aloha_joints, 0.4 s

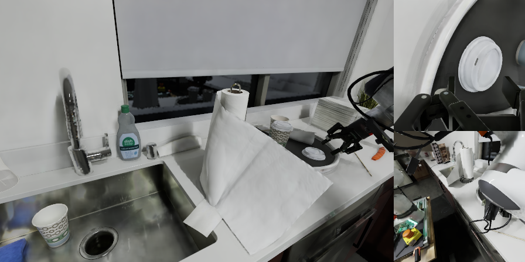R joints -48 30 13 -109 47 131 -32, 585 -264 64, 41 49 -77, 48 60 64, 62. Camera 142 559 438, 84 -37 -40, -39 -92 4
[-0.834, 0.519, 0.233, -1.910, 0.820, 2.286, -0.566, 0.70]

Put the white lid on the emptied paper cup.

[-0.816, 0.483, 0.214, -1.948, 0.807, 2.293, -0.529, 0.70]
